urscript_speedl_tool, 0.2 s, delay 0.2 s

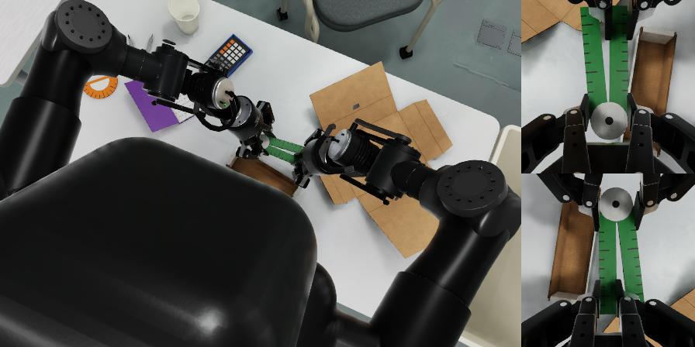R 86 940 187, -29 95 13, 40 0 92, 18. L 16 950 228, 39 91 -17, -38 -1 -92, 41. Camera 1047, 0 99 16, 100 0 0

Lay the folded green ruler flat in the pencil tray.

speedl(in_tool([0.001, -0.006, 0.000, 0.02, -0.01, 0.00]), a=5) # right
rq_move(158) # right
speedl(in_tool([0.001, -0.002, -0.004, 0.00, -0.02, 0.02]), a=5) # left
rq_move(182) # left
